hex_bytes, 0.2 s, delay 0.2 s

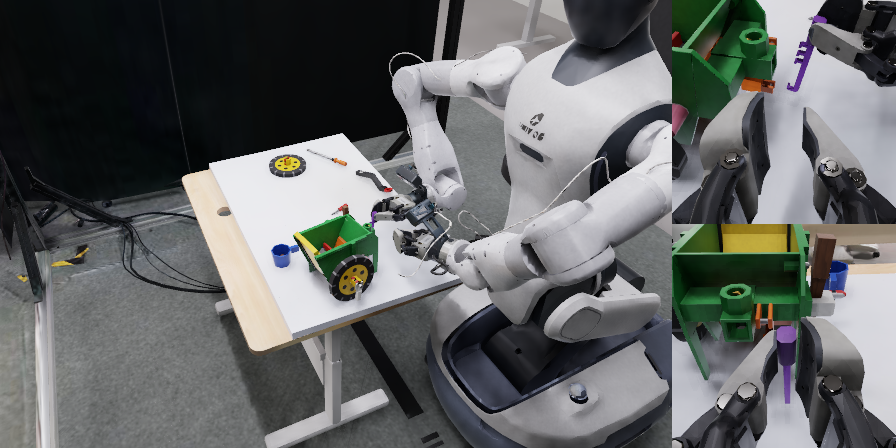R 104 865 1101, -85 -6 -52, -52 7 85, 11. L 156 850 1003, -68 22 70, 72 -2 70, 19. Camera 971, 0 63 78, 100 0 0

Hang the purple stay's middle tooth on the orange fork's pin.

7F27B580C81485D80EFFF800800800800800800DB3
